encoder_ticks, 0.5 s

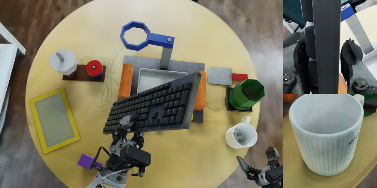R joints -123 -50 100 -93 -65 -26 -27, 343 -359 97, 90 42 -14, 42 -91 0, 116. L joints 96 -62 -38 -127 128 36 -26, 353 53 296, 96 -25 12, -16 -85 -51, 22. Camera 221 22 918, 31 5 -95, 16 -99 0
653,1477,3189,987,1312,1752,1737,116,3137,1341,1613,603,3503,2454,1758,22

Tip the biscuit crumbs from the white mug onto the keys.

653,1477,3189,987,1312,1752,1737,117,3072,1309,1614,701,3686,2346,1675,0
